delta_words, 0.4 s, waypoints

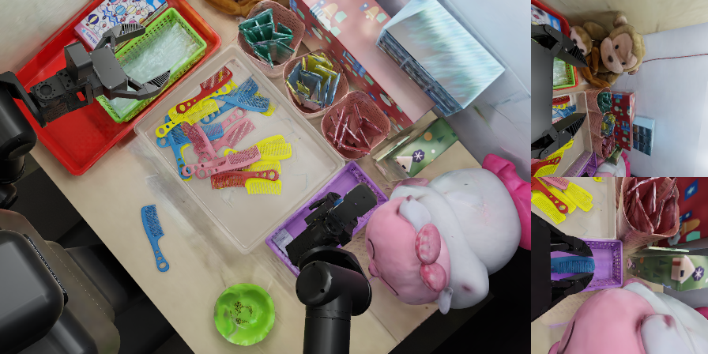R 165 1188 27, 34 89 30, 67 0 -75, 37. L -197 1036 332, 82 29 49, 51 -1 -86, 94. Camera 1262, 0 100 8, 100 0 0

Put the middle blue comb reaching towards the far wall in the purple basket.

R down 28 near 1 tipaway 0 close 11
